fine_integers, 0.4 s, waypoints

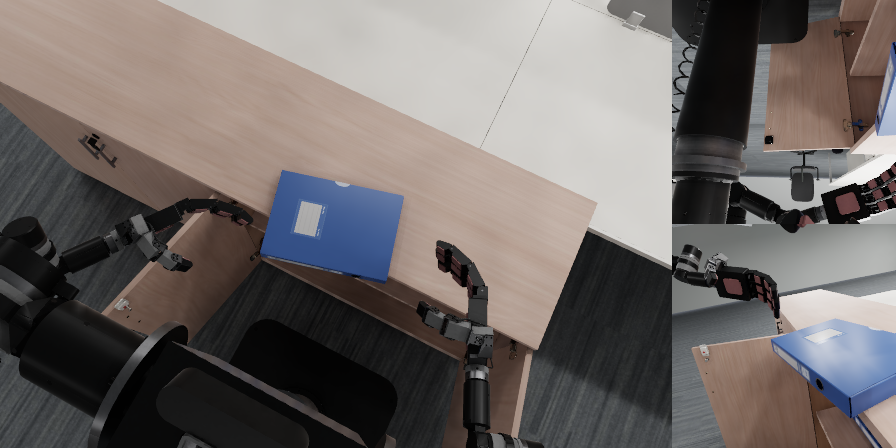R 383 -155 1105, 52 72 47, 35 32 -88, 117, tips -37 84 168, 68 210 227, 65 238 202, 64 257 169. L 241 316 1076, 22 -86 47, -43 34 83, 122, tips -34 -91 165, 69 -223 214, 65 -250 189, 61 -267 155. Camera 122 -82 2343, 25 13 -96, 46 -89 0
38281,-15486,110533,-10709,2893,-6522,11700,-3717,8408,16777,6758,20986,22652,6520,23816,20218,6365,25672,16942,24111,31631,107559,11002,-496,5321,12200,-3437,-9057,16484,6895,-22303,21408,6488,-25000,18858,6132,-26691,15503

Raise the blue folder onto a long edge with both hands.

37387,-14567,110022,-10045,3205,-5808,11700,-3715,8407,16781,6777,20996,22660,6491,23820,20224,6348,25678,16949,24546,31867,107946,10132,865,5054,12200,-3417,-9060,16496,6871,-22296,21404,6497,-25004,18860,6079,-26680,15502
